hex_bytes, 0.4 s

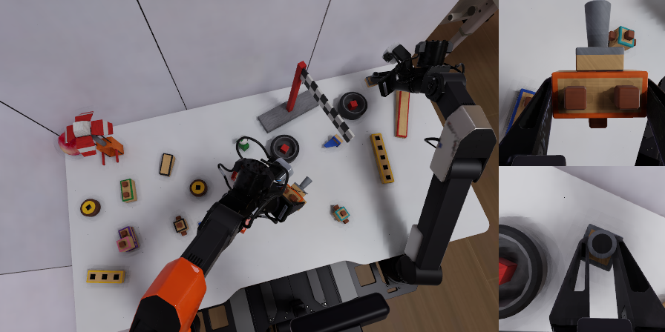R 390 748 504, -38 72 57, 80 -5 60, 17. L 105 677 118, 73 65 22, 58 -41 -71, 63. Camera 823, 0 96 28, 100 0 0

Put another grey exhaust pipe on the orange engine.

9DF6B567B6587C969FFFF8807DD8676EE80062AC0E
